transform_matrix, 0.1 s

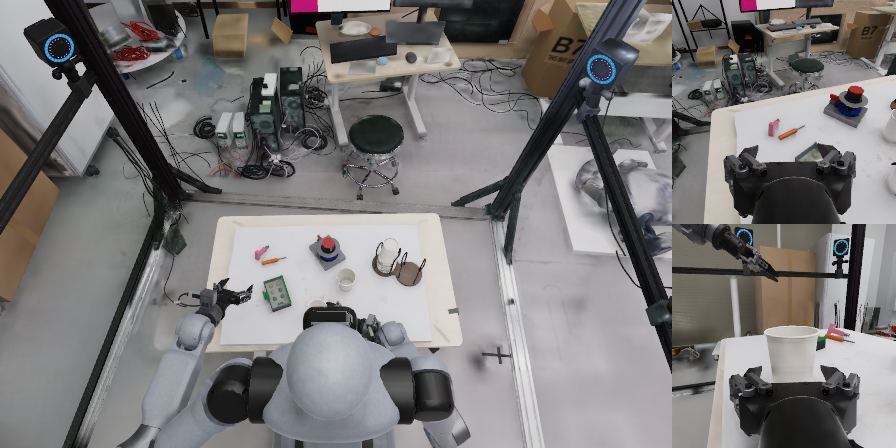R 352 63 30, 34 93 -14, 94 -34 0, 89. L 413 321 191, 78 -23 -59, -27 -96 2, 90. Camera -157 -11 1459, 54 0 -84, -1 -100 0
right matrix: 0.047 0.940 0.338 0.352 0.134 -0.341 0.930 0.063 0.990 0.002 -0.142 0.030; gripper: 0.089
left matrix: 0.568 -0.274 0.776 0.413 -0.150 -0.962 -0.231 0.321 0.809 0.015 -0.587 0.191; gripper: 0.090

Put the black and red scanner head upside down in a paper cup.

right matrix: 0.043 0.940 0.339 0.352 0.134 -0.341 0.930 0.063 0.990 0.006 -0.141 0.031; gripper: 0.090
left gripper: 0.087
